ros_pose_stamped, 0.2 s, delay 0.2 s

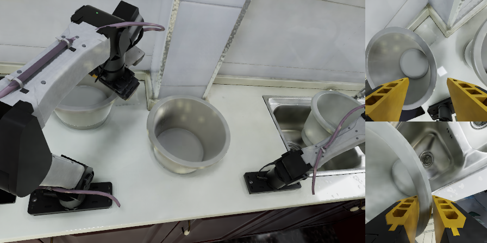R 87 -668 181, 22 9 -97, -57 -80 -20, 20. L 233 209 215, 39 -4 -92, -57 -79 -21, 69. Camera -240 217 703, 56 -29 -78, -17 -96 23
right_pose: {position: {x: 0.0869, y: -0.6684, z: 0.1814}, orientation: {x: -0.943, y: 0.310, z: -0.091, w: 0.077}}
right_gripper: {position: 0.0198}
left_pose: {position: {x: 0.2335, y: 0.2092, z: 0.2150}, orientation: {x: -0.927, y: 0.318, z: -0.194, w: 0.047}}
left_gripper: {position: 0.0693}

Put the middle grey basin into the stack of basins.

right_pose: {position: {x: 0.1083, y: -0.6230, z: 0.2040}, orientation: {x: -0.918, y: 0.374, z: -0.105, w: 0.081}}
right_gripper: {position: 0.0000}
left_pose: {position: {x: 0.2320, y: 0.2072, z: 0.1727}, orientation: {x: -0.927, y: 0.318, z: -0.191, w: 0.048}}
left_gripper: {position: 0.0625}
